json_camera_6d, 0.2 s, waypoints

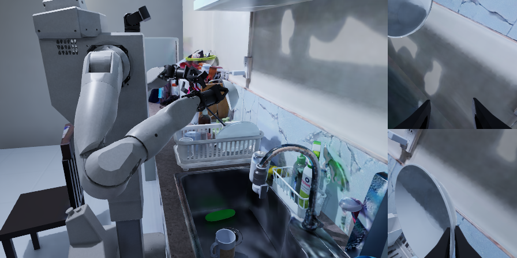R 135 -161 1106, 73 -33 61, 55 -26 -80, 6. L 49 -277 1360, 90 19 -39, 37 13 92, 44. Camera 826, 0 -94 -34
{"right": {"position": [0.135, -0.161, 1.106], "rotation": [-0.416, -0.909, 0.006, 0.548, -0.256, -0.796], "gripper": 0.006}, "left": {"position": [0.049, -0.277, 1.360], "rotation": [-0.221, 0.974, -0.048, 0.370, 0.129, 0.920], "gripper": 0.044}}

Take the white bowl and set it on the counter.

{"right": {"position": [0.153, -0.187, 1.117], "rotation": [-0.327, -0.939, -0.111, 0.622, -0.125, -0.773], "gripper": 0.000}, "left": {"position": [0.068, -0.281, 1.343], "rotation": [-0.153, 0.985, 0.077, 0.389, -0.012, 0.921], "gripper": 0.044}}
